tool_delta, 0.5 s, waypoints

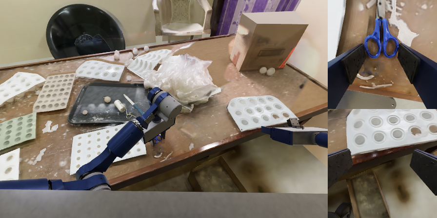R 462 548 356, -1 75 67, 100 0 1, 86. L -29 633 357, -1 100 7, 80 -3 61, 51. Base. Camera 657, 0 76 65, 100 0 0

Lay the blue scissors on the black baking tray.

R500500500500499500500 L558480443500500500489 B500500499
